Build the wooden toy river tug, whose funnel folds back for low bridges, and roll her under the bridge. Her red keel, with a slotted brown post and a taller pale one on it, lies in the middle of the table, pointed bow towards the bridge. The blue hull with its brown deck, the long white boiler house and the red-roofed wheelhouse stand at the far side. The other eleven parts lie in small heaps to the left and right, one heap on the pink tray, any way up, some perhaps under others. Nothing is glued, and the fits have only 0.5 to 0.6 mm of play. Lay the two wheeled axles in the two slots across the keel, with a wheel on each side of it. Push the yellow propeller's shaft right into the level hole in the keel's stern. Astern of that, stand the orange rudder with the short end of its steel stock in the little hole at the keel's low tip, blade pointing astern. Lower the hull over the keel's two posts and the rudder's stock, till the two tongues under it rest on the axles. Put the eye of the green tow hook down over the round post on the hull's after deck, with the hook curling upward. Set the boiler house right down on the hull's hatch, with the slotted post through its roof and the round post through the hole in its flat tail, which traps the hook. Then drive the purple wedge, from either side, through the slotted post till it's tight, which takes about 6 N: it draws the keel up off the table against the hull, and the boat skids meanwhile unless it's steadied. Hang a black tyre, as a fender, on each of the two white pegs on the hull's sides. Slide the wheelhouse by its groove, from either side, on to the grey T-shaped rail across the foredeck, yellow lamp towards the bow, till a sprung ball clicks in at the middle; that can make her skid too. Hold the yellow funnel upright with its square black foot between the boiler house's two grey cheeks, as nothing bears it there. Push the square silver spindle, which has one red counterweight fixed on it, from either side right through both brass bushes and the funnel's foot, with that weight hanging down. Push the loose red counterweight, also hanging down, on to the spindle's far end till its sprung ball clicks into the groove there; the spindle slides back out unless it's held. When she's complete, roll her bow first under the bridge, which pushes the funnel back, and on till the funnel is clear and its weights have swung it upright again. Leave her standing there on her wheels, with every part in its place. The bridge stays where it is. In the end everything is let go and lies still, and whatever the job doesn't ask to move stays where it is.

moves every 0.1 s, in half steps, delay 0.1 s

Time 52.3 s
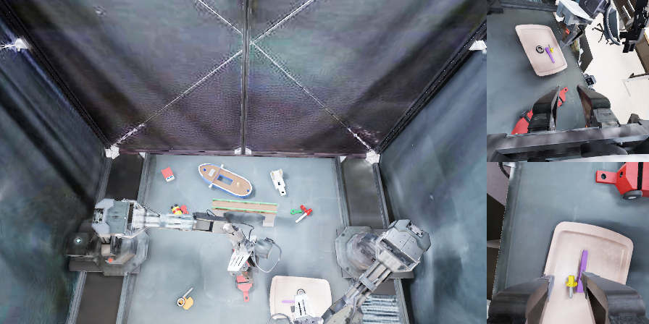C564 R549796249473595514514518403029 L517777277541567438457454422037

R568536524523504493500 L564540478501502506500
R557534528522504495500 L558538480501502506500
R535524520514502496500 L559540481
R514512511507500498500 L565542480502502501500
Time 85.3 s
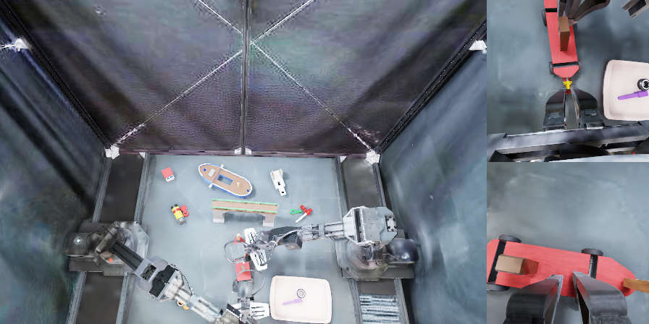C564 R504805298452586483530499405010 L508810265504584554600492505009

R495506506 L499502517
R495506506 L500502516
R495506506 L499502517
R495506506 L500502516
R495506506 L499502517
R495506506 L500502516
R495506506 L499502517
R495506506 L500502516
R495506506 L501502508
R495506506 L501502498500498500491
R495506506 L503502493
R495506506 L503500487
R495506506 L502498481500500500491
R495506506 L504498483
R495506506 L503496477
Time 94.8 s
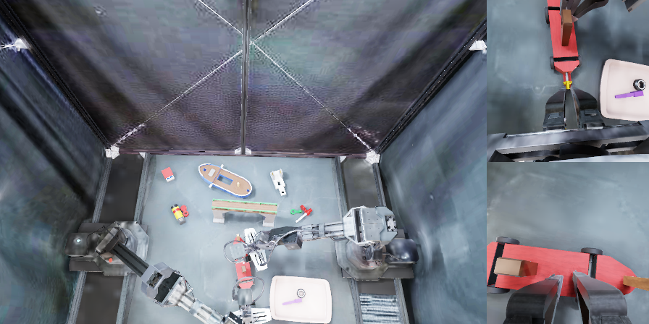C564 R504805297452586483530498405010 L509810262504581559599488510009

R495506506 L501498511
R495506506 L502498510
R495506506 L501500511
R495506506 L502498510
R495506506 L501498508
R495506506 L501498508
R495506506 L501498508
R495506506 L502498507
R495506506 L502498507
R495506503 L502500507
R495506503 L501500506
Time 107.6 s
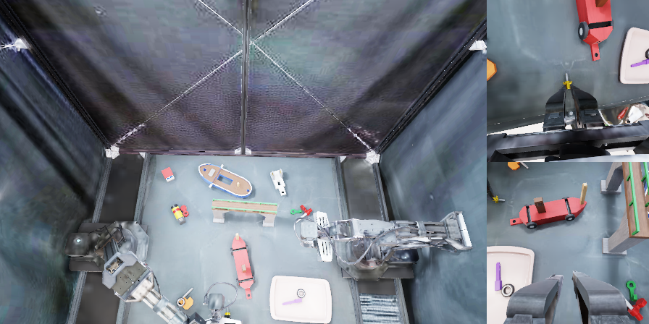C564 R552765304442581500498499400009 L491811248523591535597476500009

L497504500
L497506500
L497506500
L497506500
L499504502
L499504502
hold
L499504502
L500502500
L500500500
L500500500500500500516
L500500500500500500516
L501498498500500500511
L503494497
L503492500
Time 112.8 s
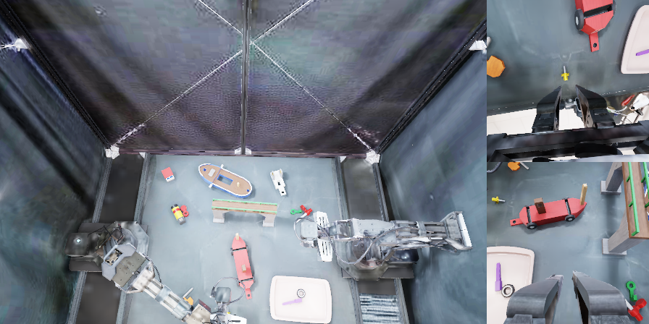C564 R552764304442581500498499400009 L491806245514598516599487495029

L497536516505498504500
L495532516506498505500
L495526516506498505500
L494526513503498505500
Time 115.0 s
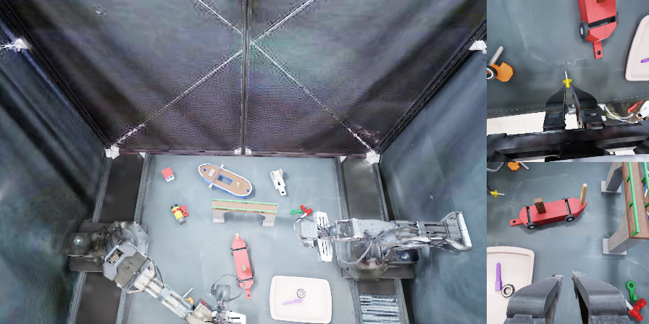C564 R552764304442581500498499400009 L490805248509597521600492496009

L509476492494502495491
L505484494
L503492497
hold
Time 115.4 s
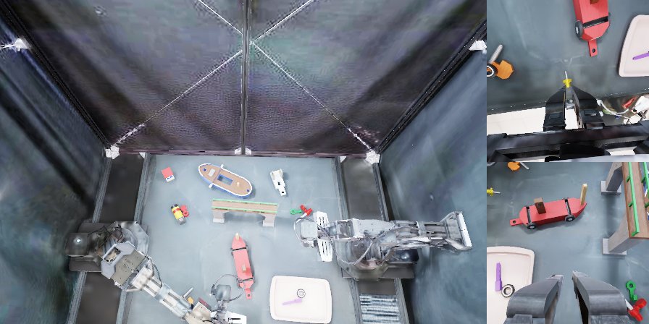C564 R552764304442581500498499400009 L491802247511598519599489495009

hold
hold
R477480497501498506500 L522486502502496494491
R454462494500494510500 L541472500504494488491
R449458493500492513500 L543474501506494489491
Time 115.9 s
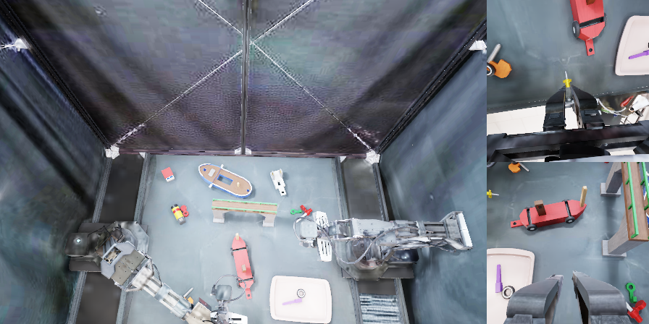C564 R550763304440580499499499400009 L493799247514597518599486496009

R438468488500490510500 L544494510511490493491
R428478488499488507500 L543508517515488494491
R420482487501486506500 L546514519518486494491
R419496486501486506500 L537526525520488498491
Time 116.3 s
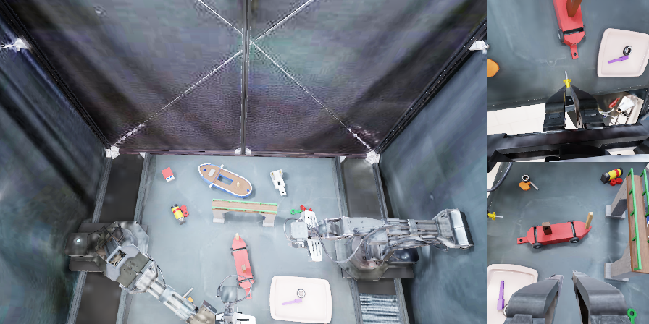C564 R539758302437577495506499400009 L501794247520595524598480500009

R418506487500488503500 L529538531523486500491
R418514487500488503500 L525544533523486500491
R423524487502488501500 L521550535524486502491
R428532488502488501500 L518550535524488502491
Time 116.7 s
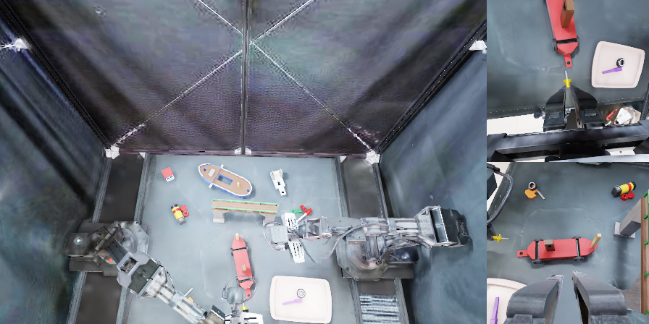C564 R527760300437577492514500401009 L506797251519592534597478505009

R430538487500488500500 L515550535523486503491
R436544490498488499500 L515544535522486502491
R442548492500490497500 L515540533521486499491
R445552494500492497500 L515536533521486499491
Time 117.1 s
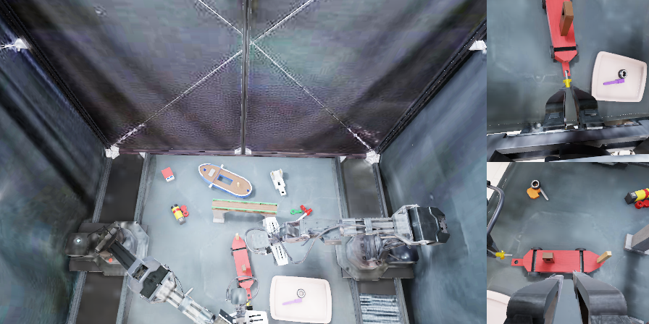C564 R514770298440579487523501403009 L510804257516587548597477510009

R453556495500494497500 L510528523516492500491
R458560497500494497500 L503520515510496500491
R463562498501494496500 L501516508
R473564499501496493500 L498514506
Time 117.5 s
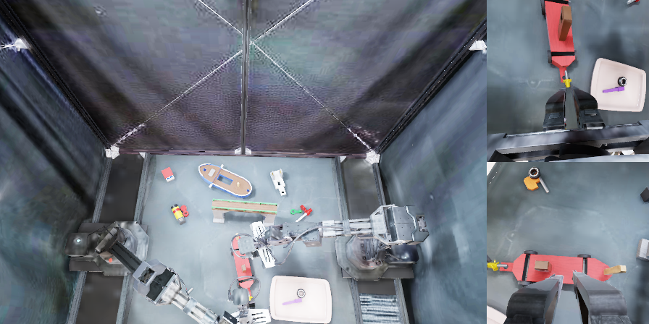C564 R506783297445582484528501404009 L511806259514583554596475512009

R482562501501496493500 L498516506
R487556500499498494500 L498514506
R490534500 L497510503
R494524501500500500500 L497506500
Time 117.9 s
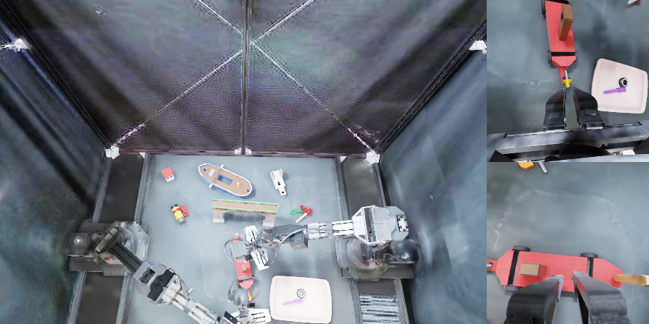C564 R504796297450585484530499405009 L511808260514582555596475512009

R497522500500500500500
R500522500
R503520500498500499500
R506512499
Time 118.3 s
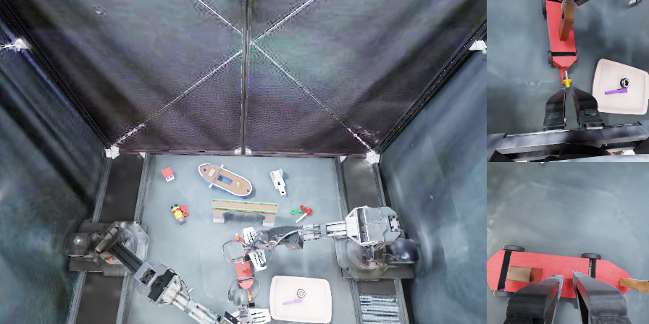C564 R503801297451586484531499405009 L511808260514582555596476513009

R507512501
R506510502
R507512501
R507506501
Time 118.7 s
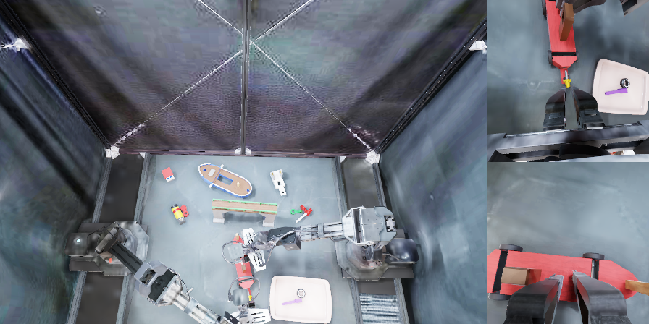C564 R502804297452586483531499405009 L511808260514582555596476513009

R507506501
R509510502
R509508502
R512508502
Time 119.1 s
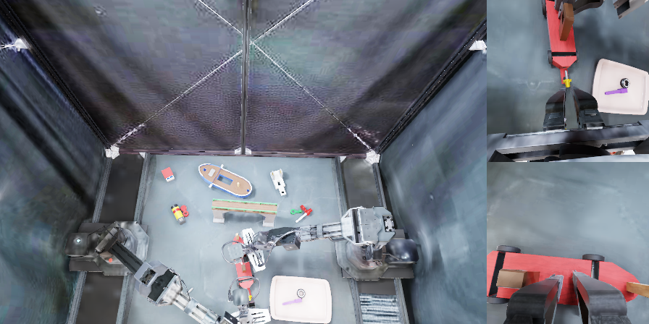C564 R502805297451585483530499405009 L511808260514582555596476513009

R514508501
R514508501
R514508501
R514508501
R514508501
R514508501
R514508501
R514508501
R514508501
R514508501
R514508501
R514508501
R516508503
R514508501 L500502503
R514508501 L499506504499500502491
R514508501 L499506507
R514508501 L497508510497500500491
R514508501 L495508509
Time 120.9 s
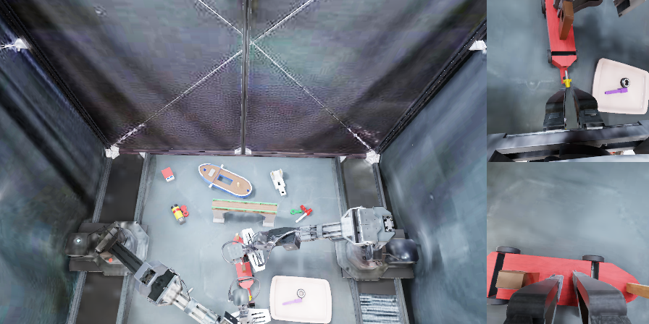C564 R502805297450585483530499405009 L511809260514582555596476512009

R514508501 L499498507
R514508501 L499498507
R514508501 L499498507
R514508501 L499498507
R514508501 L499498507
R514508501 L500498510
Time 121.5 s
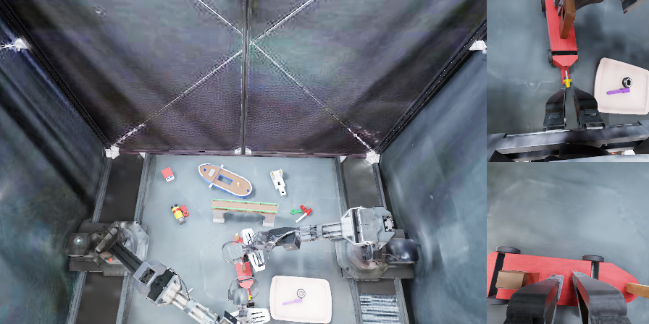C564 R502805297450585483530499405009 L511810260514583554596476512009

R516508503 L498498512
R514508501 L499500514
R514508501 L499498514
R514508501 L498498512
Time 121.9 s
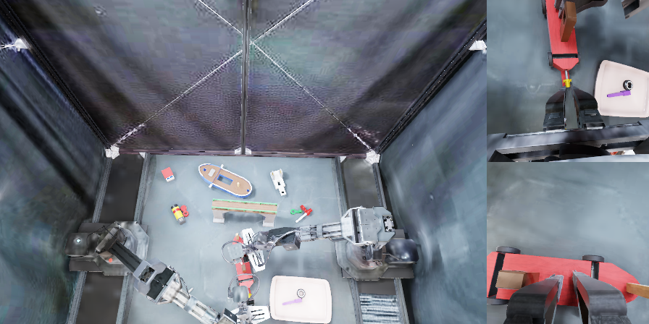C564 R502805297450585483530499405009 L511810262514583554596476513009

R514508501 L497498513
R514508501 L498498512
R514508501 L500498510
R514508501 L500496510
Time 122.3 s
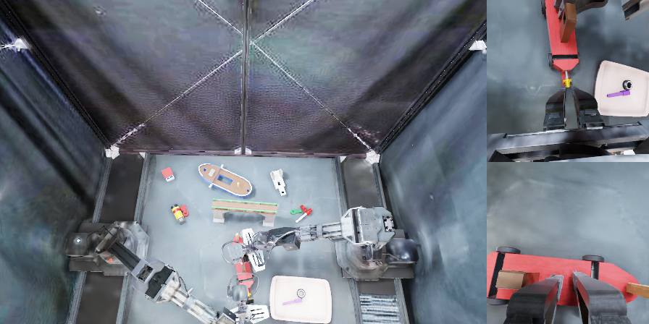C564 R502805297450585483530499405009 L511810262515583553596476512009

R512506502 L500496510
R513506500 L500498510
R513506500 L501500508
R513506500 L501498508
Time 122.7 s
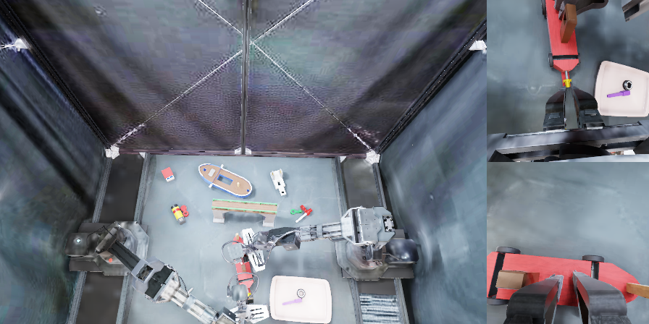C564 R501805297450585483530499405009 L510810262515583553596476512009

R513506500 L501500508
R513506500 L502498507
R513506500 L502500504
R513506500 L501500496
R513506500 L502500491
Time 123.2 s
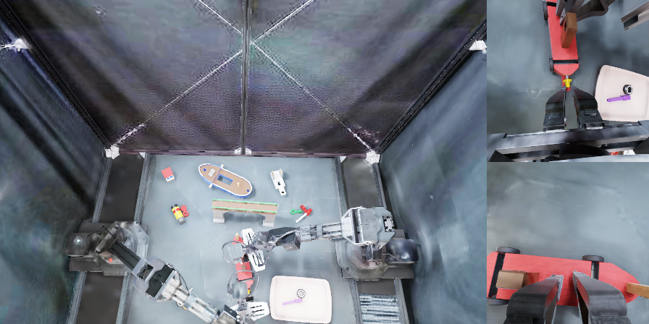C564 R502805297450585483530499405009 L510810265513583555596476514009

R513506500 L502500491
R513506500 L501500493
R513506500 L502500494
R513506500 L501500493
R513506500 L500500500497504500491
R513506500 L499500507
R513506500 L498502509496502499491
R513506500 L497502516494502501491
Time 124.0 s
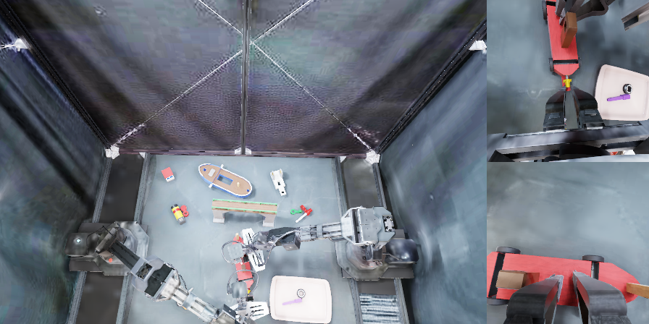C564 R502805297450585483530499405009 L510810265514583554596476513009

R513506500 L498500522494500501491
R513506500 L496502525496500502491
R513506500 L497504523
R513506500 L499502520
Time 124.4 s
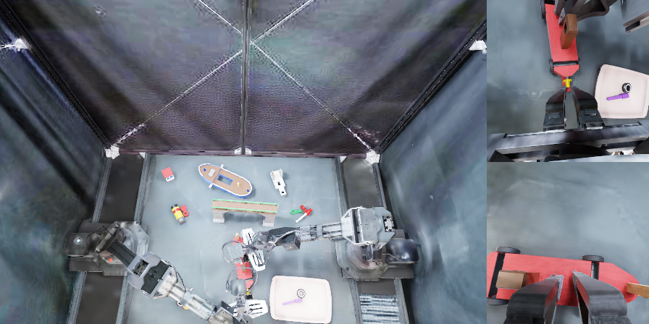C564 R502805297450585483530499405009 L510809265516585551596475511009

R513506500 L500502516
R513506500 L500502516
R514506501 L500502516
R514506501 L500504516
R514506501 L500502513
R514506501 L500502513
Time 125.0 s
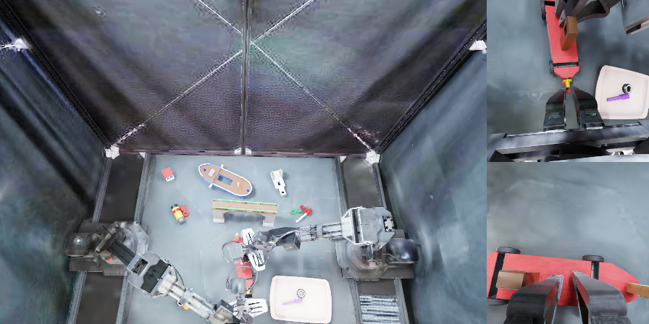C564 R502805297450585483530499405009 L510809266516585550596475511009

R514508501 L501502511
R513506500 L501502508
R513506500 L502502504
R513506500 L502502504
R513506500 L501502506
R514506501 L501502506
R513506500 L501502506
R513506500 L503502505
R513506500 L501502506
R513506500 L501502506
R513506500 L501502506
R513506500 L503502505
R513506500 L504502495
R513506500 L506502487
R513506500 L506500479
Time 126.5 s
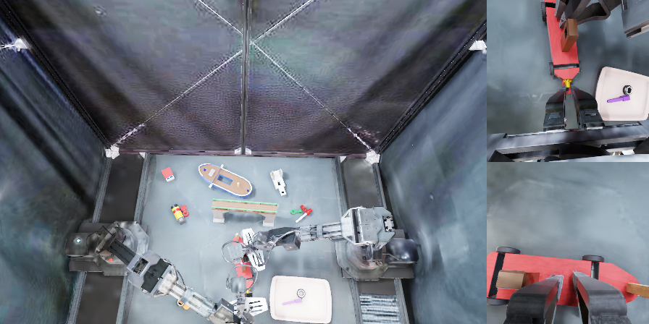C564 R502805297450585483530499405009 L510809267515585550596476512009

R513508500 L507498475
R513508500 L505498468
R513508500 L504500467
R513508500 L505498463498506499491
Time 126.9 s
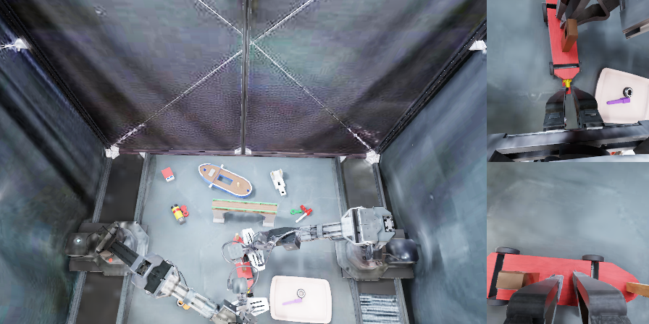C564 R502805297450585483530499405009 L510809267512585552596477515009

R512506502 L506496458497508497491
R512506502 L504492454497508497491
R512506502 L502492453498508496491
R512506502 L501492457498508496491
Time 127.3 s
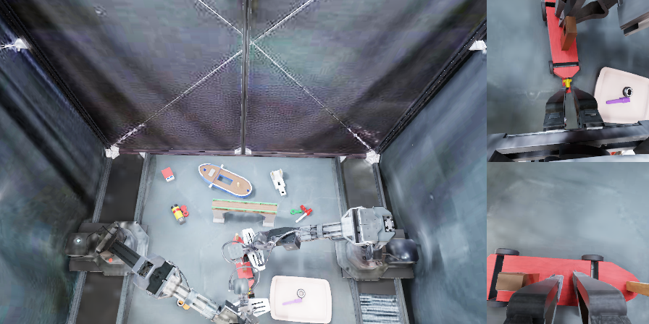C564 R502805297450585483530499405009 L511809266511585552596478515009

R512506502 L498492458498508496491
R512506502 L500492459498508496491
R512506502 L500492459498508496491
R512506502 L498492458498508496491
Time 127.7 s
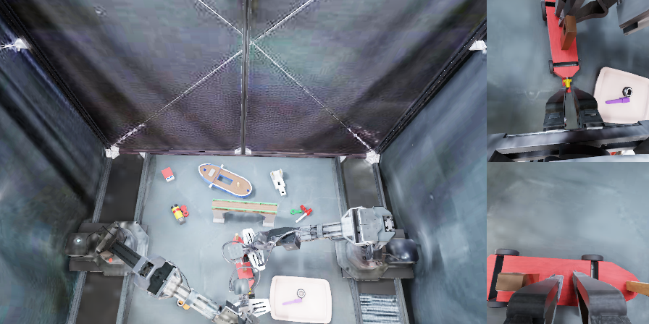C564 R502805297450585483530499405009 L511809266511585552596478515009

R512506502 L498492465498508496491
R512506502 L497494469500506497491
R510506500 L496494476
R510506500 L496496486
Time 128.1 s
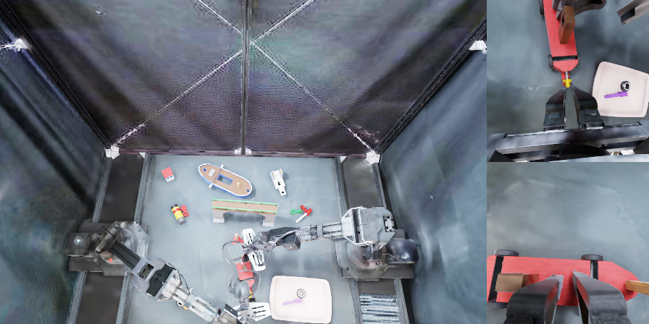C564 R502805297450585483530499405009 L512809262515585551596476513009

R510506500 L496502499
R510506500 L500502510
R510506500 L500502510
R510506500 L501502508
R510506500 L499504507
R510506500 L499502507
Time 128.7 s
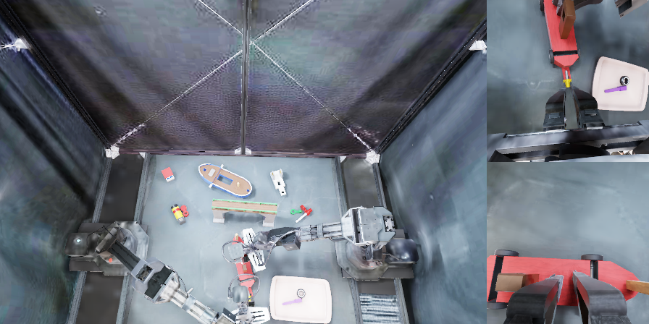C564 R502805297450585483530499405009 L511808260516585551596476511009

R509504502 L501502506
R510506500
R510506500
R510506500
